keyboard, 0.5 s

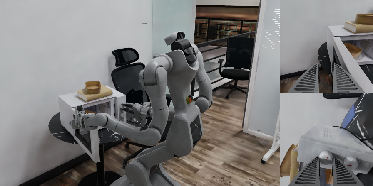R -125 789 1850, -81 7 58, 20 97 16, 36. L -411 732 1470, -46 41 79, 86 -1 50, 38. Base. Camera 963, 0 34 94, 100 0 0

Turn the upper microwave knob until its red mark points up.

R> a1 r1 i5 l8 x3 B 0 0 -0.1
